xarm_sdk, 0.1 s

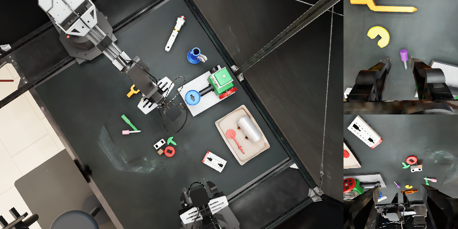R 43 -246 196, 10 56 -82, -99 16 -1, 67. L 101 89 56, 6 -7 -100, 97 23 4, 32. Camera 92 -31 1059, 2 3 -100, 84 -55 0
right.set_servo_cartesian([42.5, -245.5, 195.8, -179.3, 34.6, -99.1])
right.set_gripper_position(844)
left.set_servo_cartesian([101.0, 88.7, 55.6, 177.8, 4.8, 103.0])
left.set_gripper_position(404)

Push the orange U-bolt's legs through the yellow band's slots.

right.set_servo_cartesian([42.4, -245.4, 195.7, -179.4, 34.6, -99.0])
right.set_gripper_position(850)
left.set_servo_cartesian([68.3, 91.7, 71.8, 171.9, 1.0, 82.6])
left.set_gripper_position(462)
